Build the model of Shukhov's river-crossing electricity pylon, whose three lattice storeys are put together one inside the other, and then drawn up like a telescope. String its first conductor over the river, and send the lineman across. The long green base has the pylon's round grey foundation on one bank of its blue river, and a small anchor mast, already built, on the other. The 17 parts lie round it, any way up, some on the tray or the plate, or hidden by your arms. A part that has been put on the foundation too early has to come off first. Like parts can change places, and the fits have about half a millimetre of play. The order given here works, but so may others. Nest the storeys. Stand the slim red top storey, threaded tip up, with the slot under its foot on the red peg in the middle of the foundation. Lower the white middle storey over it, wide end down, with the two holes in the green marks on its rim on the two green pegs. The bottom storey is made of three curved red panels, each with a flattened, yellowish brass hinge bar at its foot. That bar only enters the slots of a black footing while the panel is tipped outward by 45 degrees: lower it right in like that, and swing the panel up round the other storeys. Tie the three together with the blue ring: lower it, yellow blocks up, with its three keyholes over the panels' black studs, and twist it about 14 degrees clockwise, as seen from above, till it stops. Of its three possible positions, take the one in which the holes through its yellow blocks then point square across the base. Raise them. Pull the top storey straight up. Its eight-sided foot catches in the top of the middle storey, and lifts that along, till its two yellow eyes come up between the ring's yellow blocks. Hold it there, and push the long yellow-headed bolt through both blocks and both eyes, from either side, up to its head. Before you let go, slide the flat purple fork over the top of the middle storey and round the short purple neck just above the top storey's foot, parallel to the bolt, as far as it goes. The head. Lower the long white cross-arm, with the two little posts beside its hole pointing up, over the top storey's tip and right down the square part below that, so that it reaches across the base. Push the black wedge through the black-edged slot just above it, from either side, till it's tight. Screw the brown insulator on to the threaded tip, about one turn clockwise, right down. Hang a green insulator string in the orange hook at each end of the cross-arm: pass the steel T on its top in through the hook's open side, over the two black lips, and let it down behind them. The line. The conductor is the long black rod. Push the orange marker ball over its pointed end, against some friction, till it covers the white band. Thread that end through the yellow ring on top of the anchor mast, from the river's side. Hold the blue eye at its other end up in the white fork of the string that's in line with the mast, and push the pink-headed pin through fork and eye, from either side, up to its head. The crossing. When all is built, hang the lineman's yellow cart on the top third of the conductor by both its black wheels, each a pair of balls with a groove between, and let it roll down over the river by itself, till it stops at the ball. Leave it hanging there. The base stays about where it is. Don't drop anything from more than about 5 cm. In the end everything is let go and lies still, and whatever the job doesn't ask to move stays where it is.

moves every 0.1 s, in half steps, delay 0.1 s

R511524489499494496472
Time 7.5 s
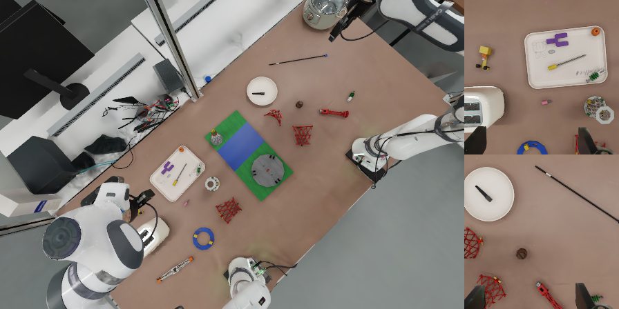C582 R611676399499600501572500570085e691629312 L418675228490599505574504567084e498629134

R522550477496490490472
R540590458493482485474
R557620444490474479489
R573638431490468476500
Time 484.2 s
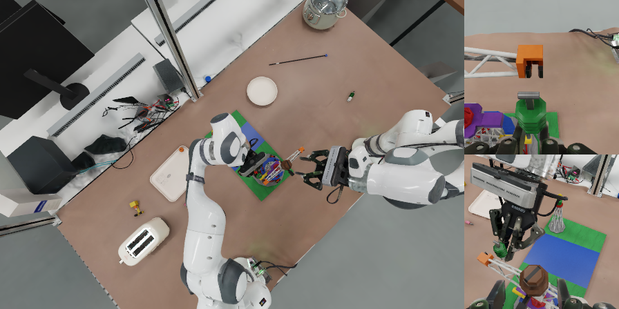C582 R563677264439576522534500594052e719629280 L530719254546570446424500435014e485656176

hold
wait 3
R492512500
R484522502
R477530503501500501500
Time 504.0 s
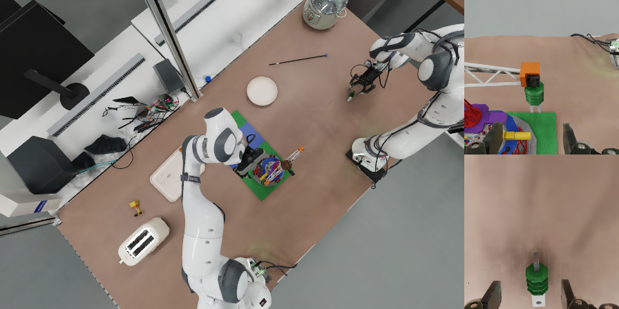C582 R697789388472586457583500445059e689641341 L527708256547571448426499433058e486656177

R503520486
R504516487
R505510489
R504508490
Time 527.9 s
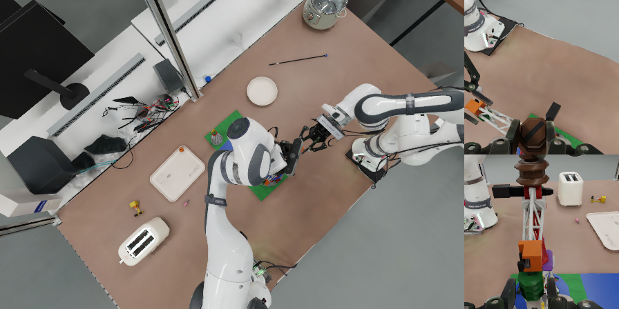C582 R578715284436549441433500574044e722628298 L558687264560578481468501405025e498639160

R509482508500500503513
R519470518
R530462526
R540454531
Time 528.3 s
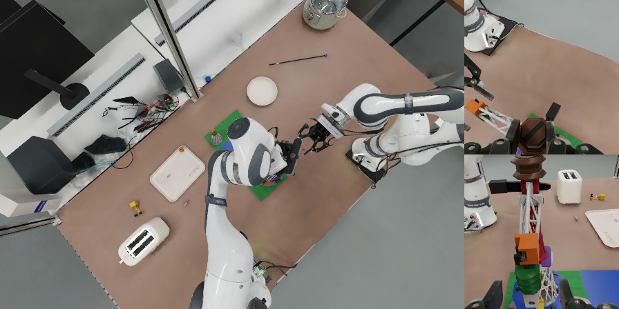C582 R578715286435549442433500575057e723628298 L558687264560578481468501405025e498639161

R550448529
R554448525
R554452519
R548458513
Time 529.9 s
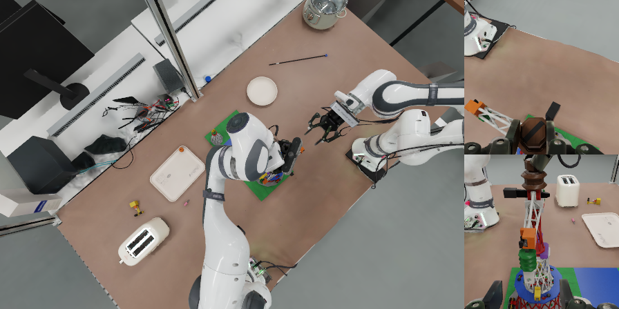C582 R588706294435548441432498574057e736632295 L556687265559577477462501407026e497642164

R510492498 L507502496
L507502496
R499504499 L507502496
R494506500 L507502496
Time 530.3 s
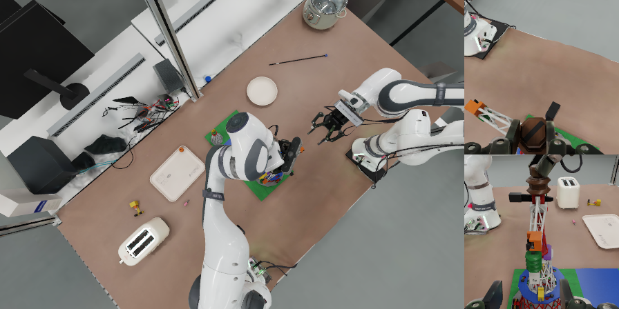C582 R590704294435548441433499574057e739633295 L556687265559577477462501407026e496642164

R493504502 L507502496
R493504502 L507502496
R493504502 L507502496
R493504502 L507502496
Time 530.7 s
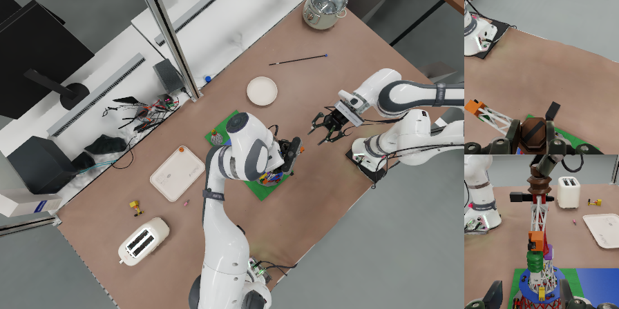C582 R590704294435548441433499574057e739633294 L557687265559577477463501407026e497642164

R492504503 L506500494
R492504503 L504500496
R492502503
R492502503
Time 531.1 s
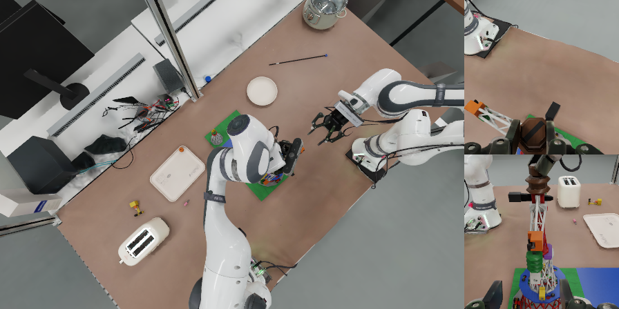C582 R590705294435548441433499574057e739633294 L557687264559577478464501407026e497641163

R492500503
R492496503
R494496503
R496496501
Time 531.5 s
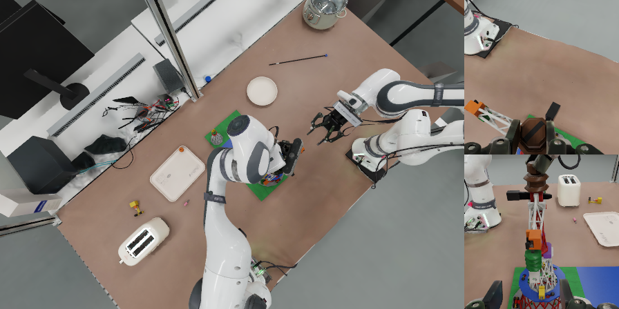C582 R589705294435549441433499574057e738633294 L557687264560577478464501407026e497641162

hold
hold
hold
hold
R505508527501502496475 L500500500500500500540
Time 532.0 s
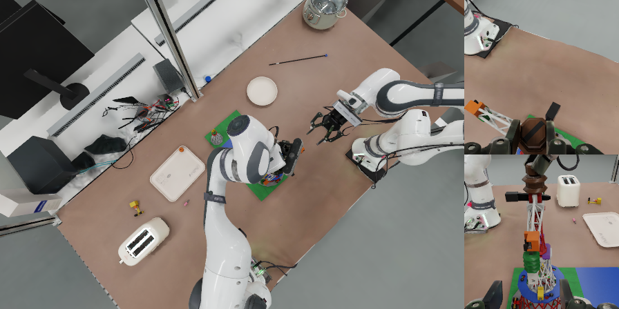C582 R589705294435549441433499574057e737632294 L557687264560577478464501407026e497641162

R506518554504506490475 L500500500500500500540
R513534599508510483476 L500500500500500500540
R516544630510512476492 L499498501500500500536
R519552652508512472500 L487480507501500499524
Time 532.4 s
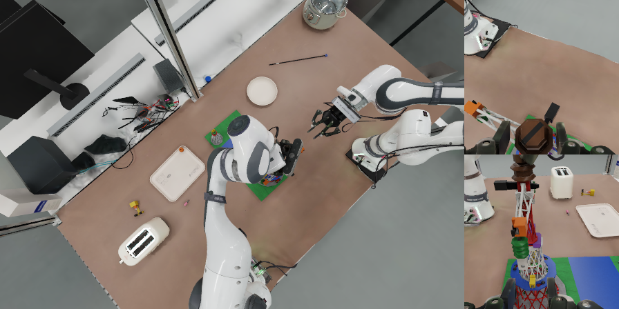C582 R590709305435555447436499577032e735631293 L557687264559577478464501407057e497641162

R521554662508514469500 L476464510501500499512
R519558667509514467500 L466450515
R518560665509514467500 L458442518
R518560662509512467500 L441440524501498501500
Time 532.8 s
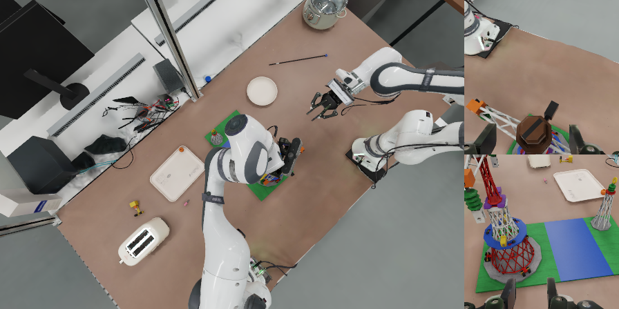C582 R594716330440567457444502583032e725629295 L555683264560577479464502407069e496641163

R518560662508512466500 L427442529501496504500
R519560664508514466500 L400488534507490515473
R518560665508514466500 L382532536513484524473
R519560667511514466500 L368574533519482532474
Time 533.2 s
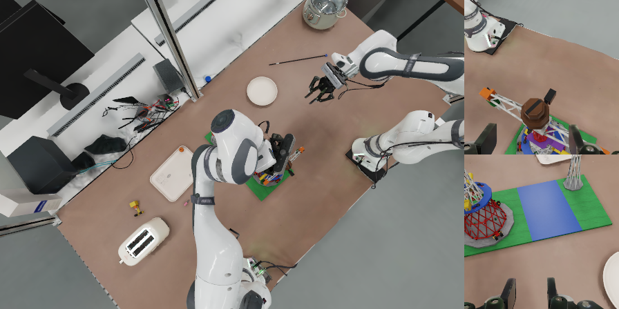C582 R597725355448578467452505588032e712627300 L544678268558579483468504405054e495641162

R519560667511514466500 L358598529525482541489
R519560667511514466500 L352612518526486548500
R521558668511514466500 L350614508529490553500
R522558669511514466500 L349612504528494555500
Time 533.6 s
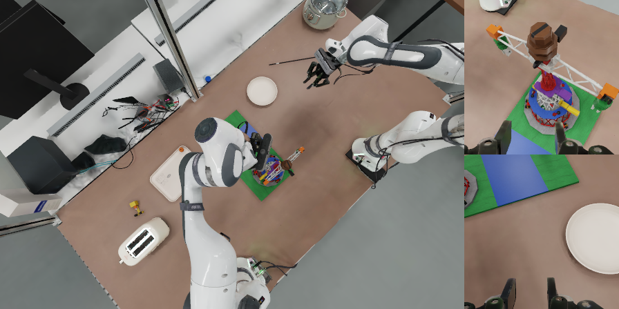C582 R600734380458588476460506592032e697628309 L525693275547588498476510403042e494638157

R521558671511514466500 L347610502528498558500
R522556672511516466500 L347608502525504558500
R522556672511516466500 L349606504523508556500
R522556672511516466500 L350602505522514555500
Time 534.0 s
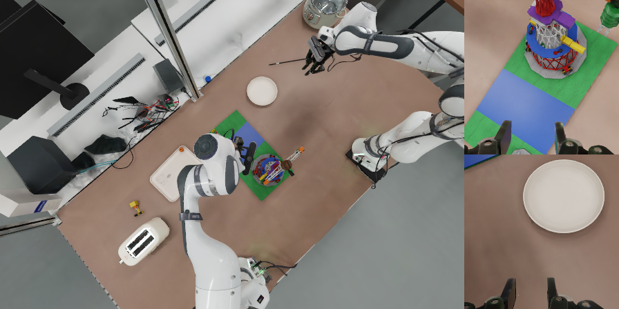C582 R603742401468594484468505595032e685632319 L507708277527596508475516404042e496635152

R522554675511514466500 L352600506522518552500
R522554675512514464500 L353596508519522552500
R522552678512516464500 L354594509518526551500
R521548665512514464500 L357592512516530549500
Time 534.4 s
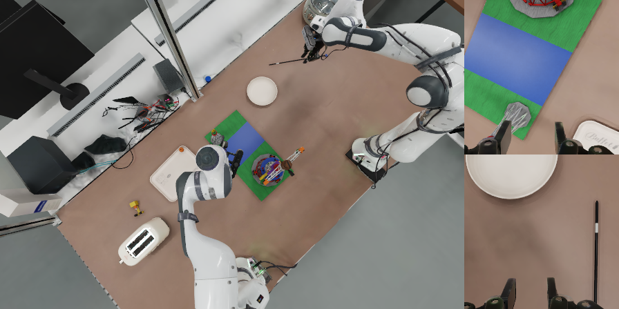C582 R606752429483598493478503598032e671644333 L483727279502598518463518409042e495635151

R518542654512514467500 L362594519515534545500
R515530626509510473500 L363598526513540541500
R511518603508508477500 L366604532512542539500
R510504568505504483500 L366606535510546535500
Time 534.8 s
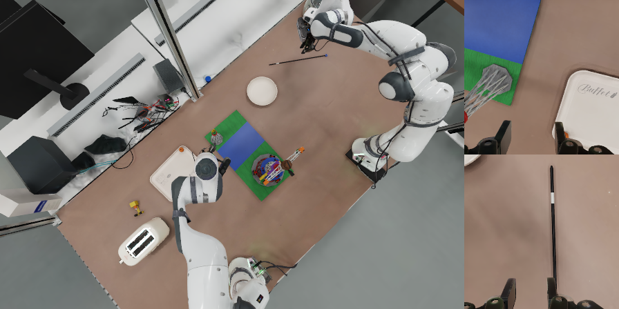C582 R608759446494600497484502599032e663656343 L464739280486596525448515416042e491637152

R508490541504502487500 L369606537509548534500
R507482521504502490500 L370606539509552531500
R507478510504500493500 L372604540509554531500
R509478506504500493500 L380594543507552527500
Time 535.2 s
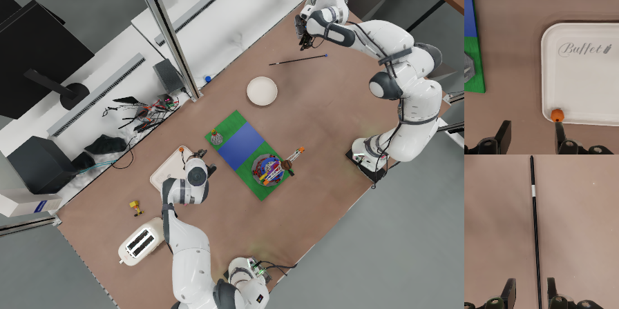C582 R608761452497600499486501599032e660662348 L442758282477591535427508432042e480644158

R510480504501500493500 L389584546506548523500
R507484501501500493500 L410566547505540518500
R506488500 L426552545506534517500
R501494499 L453530540504524513500
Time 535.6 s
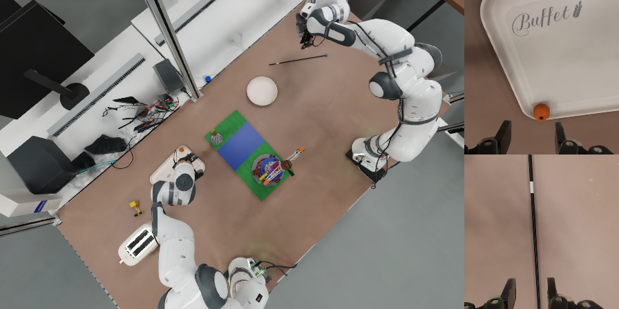C582 R609759453500600499486500599032e660662347 L428770284477588541416503446042e470652162

L472512534504516510500
L486500528503512508500
L492494526503510508500
R503504500 L495494523502510507500
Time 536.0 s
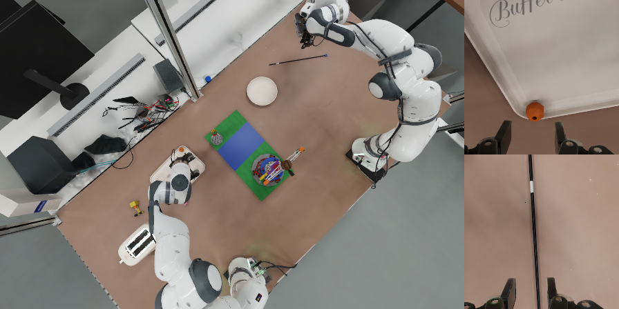C582 R609758453501600500485500599032e660662347 L426772285478588543414503449042e467656164

R503504500 L495496520502508507500
R503504500 L496498518500506506500
L497502514
L500506511
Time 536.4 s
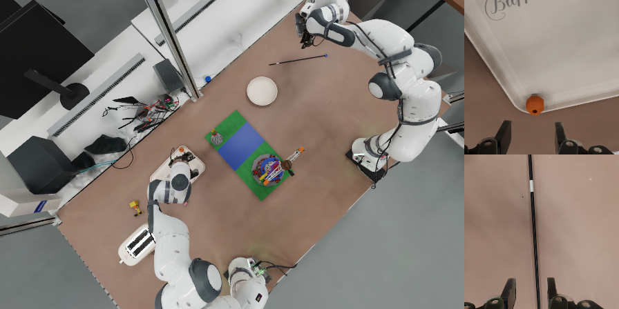C582 R609758453501600500486500599032e660662347 L425771287477587544412500452042e467657164

L500506506
L500504500
hold
L497498494
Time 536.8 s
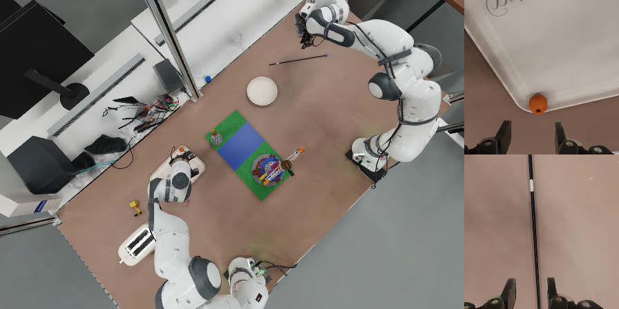C582 R609759453501600500486500599032e660662347 L425772288477587544412501453042e466658165

L497496494
L497498494
L499498496
L499498496
L499498496
L500498497
L500496497
L501496496
L500496497
L500496497
L500496497
L500496497
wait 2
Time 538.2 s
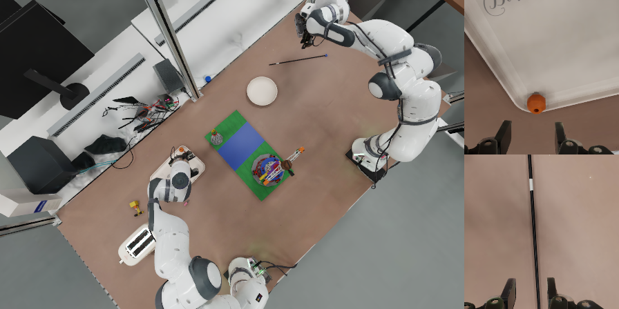C582 R610759453501600500486500599032e660662347 L425771288476587544412500453042e466658165

hold
L503502497
L503502497
R500522497500500503490 L503502497
R503544497500498503490 L503502497
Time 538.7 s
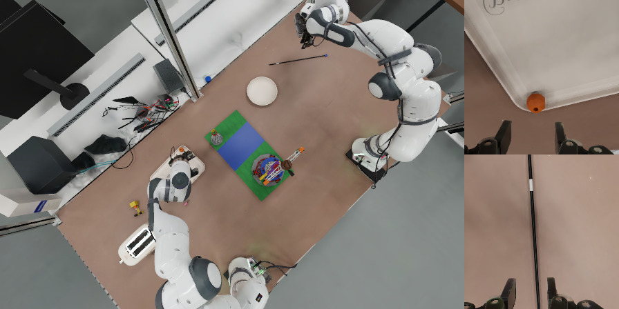C582 R609759453501600500486500599032e660662347 L425771288476587544412500453042e467657165

R504570496499498501491 L503502497
R506586497 L503502497
R506596500500496500500
R504600504
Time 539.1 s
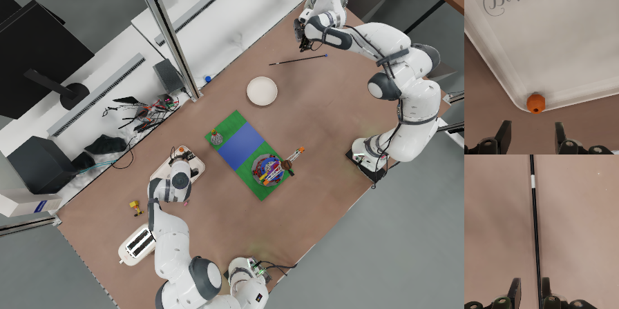C582 R610769451501600500485500599022e659664348 L425771288476587543412500453042e467657165

R501596504499494501500
R500584506
R497566509
R496554510
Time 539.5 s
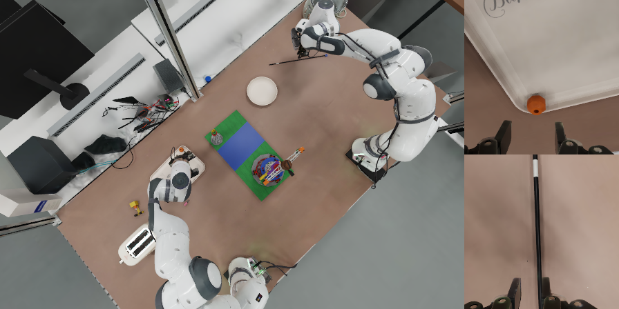C582 R612782451502600500483501599022e658668350 L425772288476587543412500453042e467657165

R493544510
R492536509
R492530509
R490528510
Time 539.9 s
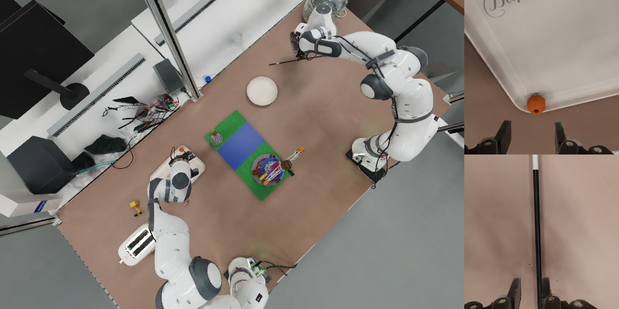C582 R612787451502600500483501599022e657671351 L425771288476587543412500453042e467657165

R492526511
R492524511
R492526511
R492528511
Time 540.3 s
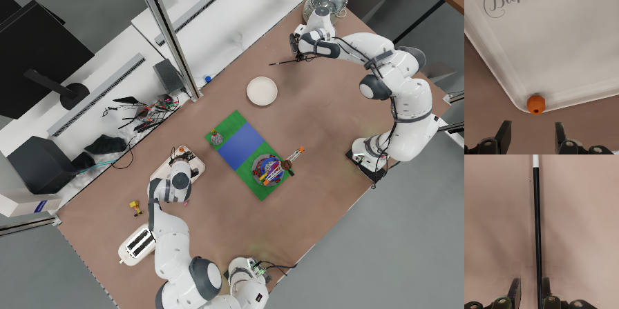C582 R612790451502600500483501599022e657672352 L425771288476587543412500453042e467657165

R492524511
R492518511
R492512511
R490510513
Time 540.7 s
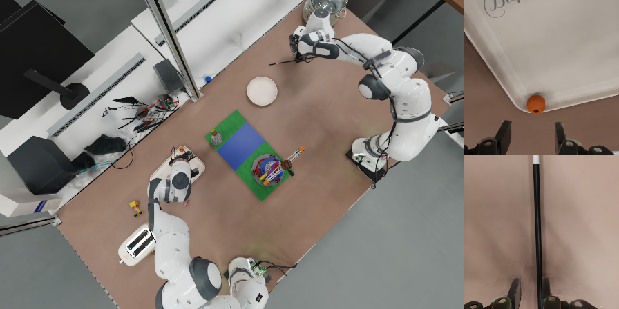C582 R612791450502600500483501599022e657673352 L425771288476587543412500453042e467657165

R490508513
R490508513
R493508513
R495506511
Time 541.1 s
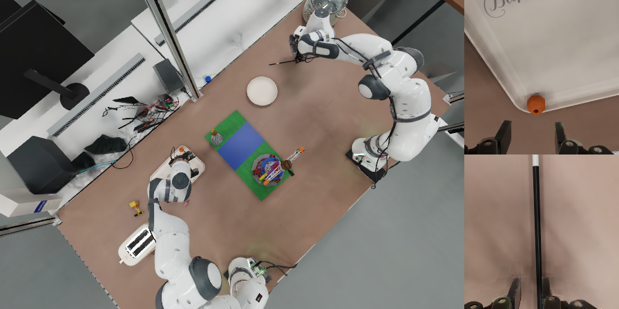C582 R611792451500600499483501599022e657673353 L425771288476587543412500452042e467657165

R496506507
R497502503
hold
hold
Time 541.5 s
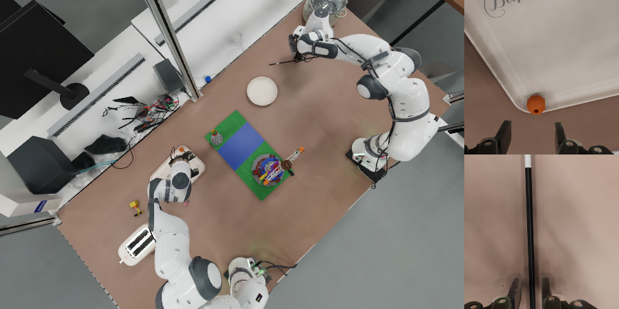C582 R611793452500600500483500598022e656675353 L425771288476587543412500452042e467657165

R503496497
R504496496
R504496496
R503496497
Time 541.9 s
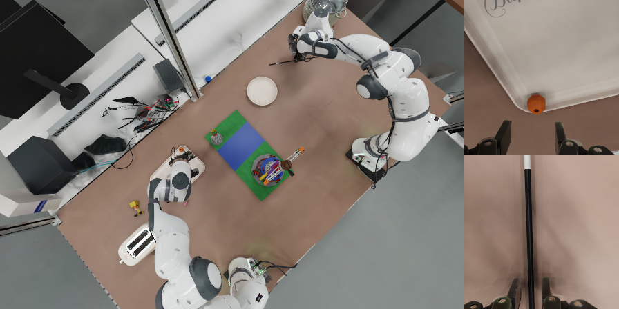C582 R610793452500600500483500598022e656675353 L425771288476587543412500452042e467657165

R504496499
R504496499
R503498500
R501498499
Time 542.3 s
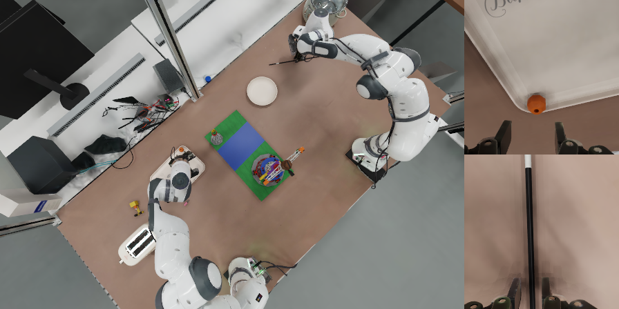C582 R611793452500600499483501598022e656675353 L425771288476587543412500452042e467657165

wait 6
R500500497
R500502497
R500504497
R500508497
R500510497
R500512497
R500514497
R500516497
R500518497
R500516497
R500516497
R500516497
R500516497
R499516499
R497512500
R497508500
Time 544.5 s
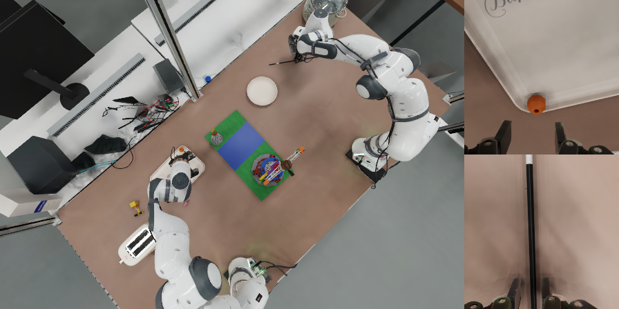C582 R611794452500600499483501598022e656676354 L425771288476587543412500452042e467657165

R500500500
hold
R500498500
hold
R500498500500500500479
R500498500500500500479
R500498500500500500480
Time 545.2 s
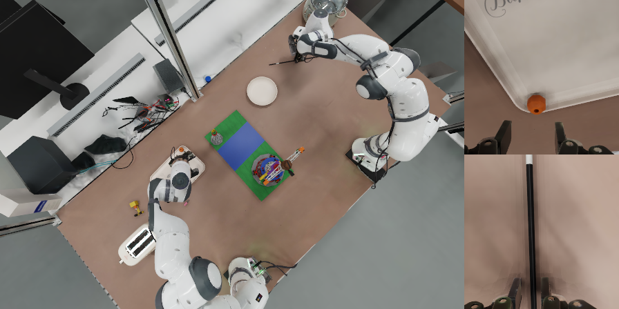C582 R611794452500600499483501598006e656676354 L425771288476587543412500452042e467657165

R501494499500500500495
R501494499500500500495
R501494499500500500495
R501494499
R501494499
R501494499
R501494499
R501494499
R501494499
R501494499
R501494499
R501494499
R503496497
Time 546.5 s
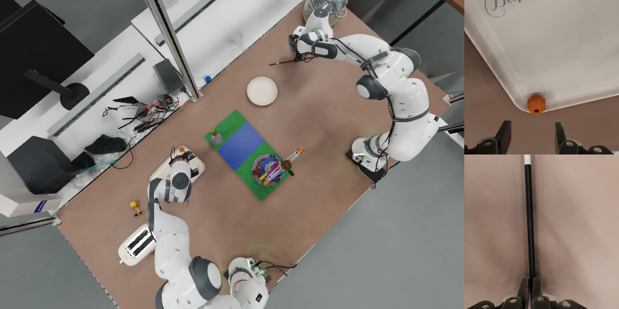C582 R611793452500600499483501598006e656675353 L425771288476587543412500452042e467657165

R503498497
R503500497
hold
hold
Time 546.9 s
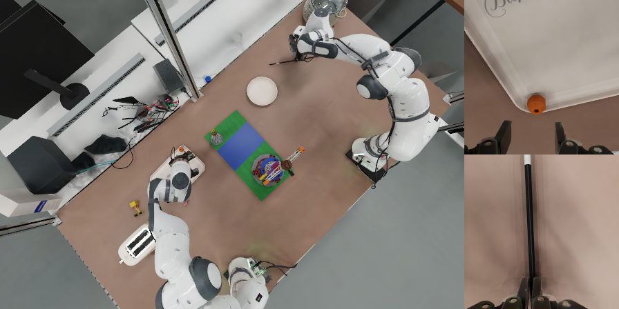C582 R611793452500600499483501599006e657674353 L425771288476587543412500452042e467658165

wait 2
R500474500 L493520513
R500448500 L486542526
R500434500 L479562538501498501500
R503432500 L477572553
R507446501 L478568557
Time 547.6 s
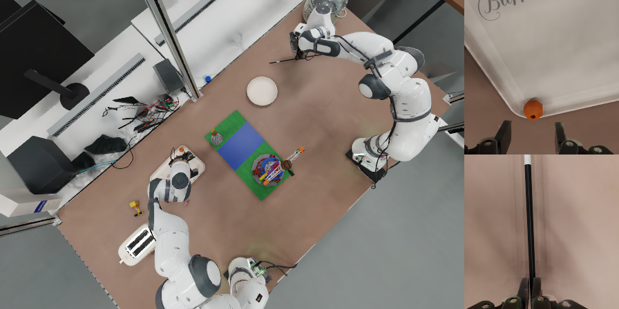C582 R610785452499600498482502598006e658672352 L423776288477587543412500452042e466660167

R510470501 L481560560
R513490501 L481548554
R513502504 L479540547
R511506505 L481530540
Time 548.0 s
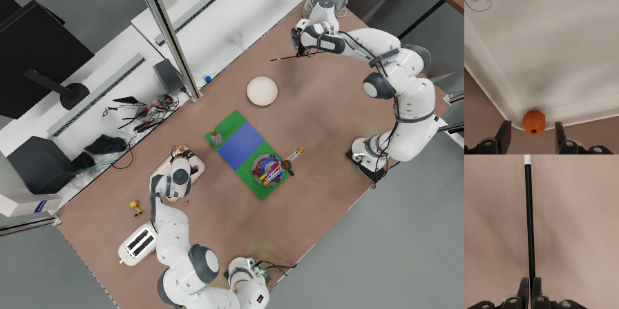C582 R610781451498600498482502598006e659669351 L422784293477587543412501452042e464667172

R510504507 L484526534
R509502508 L485524533
R507502507 L488524530
R504502507 L488526530
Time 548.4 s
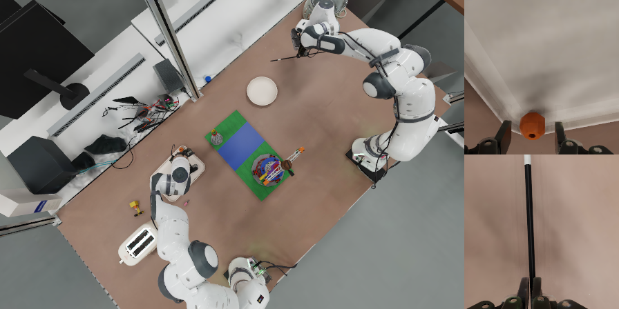C582 R611781451500600498482502598006e659669351 L421786295477587543413501451042e463671173

R501502504 L489528528
R499502504 L491524527
R497502503 L490518524
R497504503 L492514523
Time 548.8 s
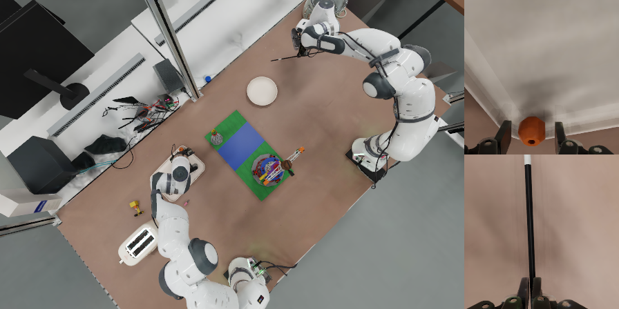C582 R611781451500600498483502598006e659669351 L420789296477587543413501451042e463673175

R499504504 L490510521
R500504503 L492508520
R501504504 L492508520
R499504504 L495508517
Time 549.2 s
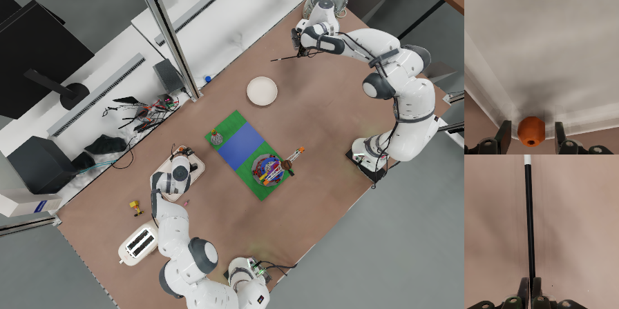C582 R611781451501600499483502598006e658669351 L420789297477587543412500452042e463674175

R499502504 L496508513
R497502503 L499506507
R497500503
R497498503
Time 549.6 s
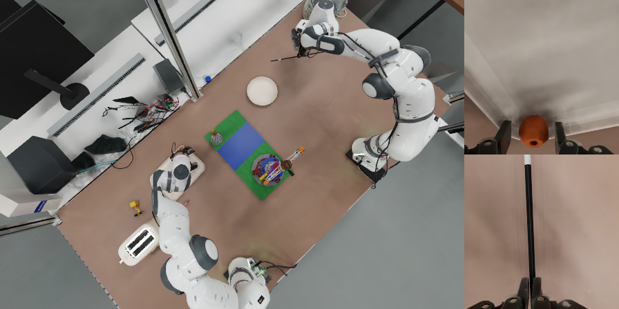C582 R612782451501600498483502598006e658669351 L419790299476587544412500452042e463676176

R497498503 L499496496
L501498496
L501498496
L501498496
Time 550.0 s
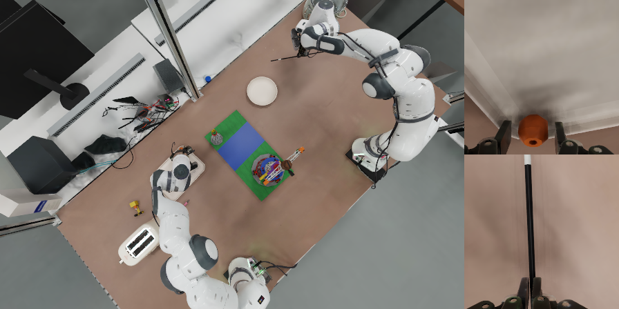C582 R611782451501600499483501598006e658669351 L419790299476586544412500452042e463676177

L501498496
L501498496
L501498496
L501498496
L501498496
L501498496
L501498496
L501498496
L501498496
L501498496
L501498496
L501498496499500499460
L501498496499500499460
L501498496499500499460
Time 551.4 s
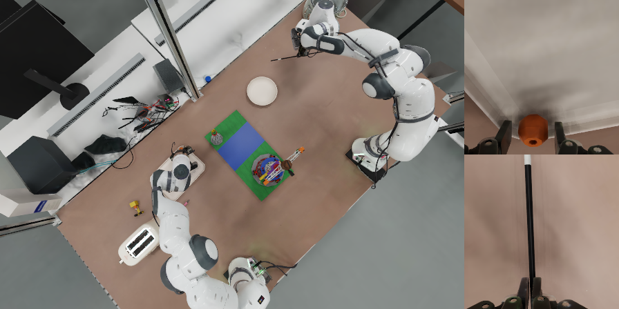C582 R611782452500600499483501598006e658669351 L419790299475586544413500452028e463676177

L501498496499500499472
L503500497499500499472
L501500499500500497472
hold
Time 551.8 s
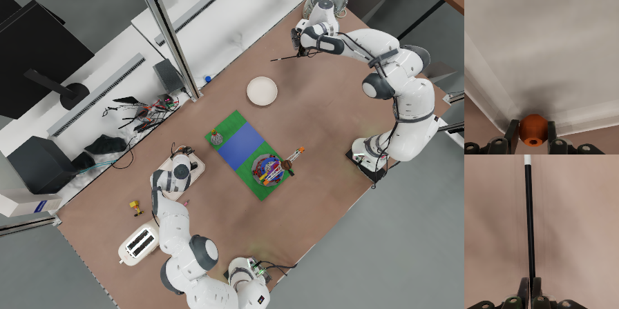C582 R611782452500600499483501598006e658669351 L419790298475587543413499451028e463676176

hold
hold
hold
hold
